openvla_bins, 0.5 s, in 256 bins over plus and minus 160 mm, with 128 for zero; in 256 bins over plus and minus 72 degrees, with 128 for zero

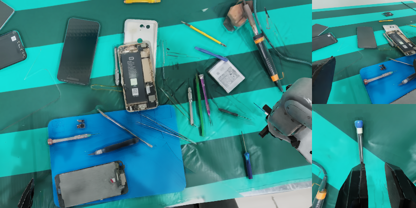R 257 50 809, 20 18 96, -69 72 1, 19. L -255 127 667, 28 -88 39, 96 25 -11, 80. Camera 859, 0 -16 -99

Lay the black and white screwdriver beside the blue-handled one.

131 125 138 126 126 125 64 128 128 128 128 128 128 255
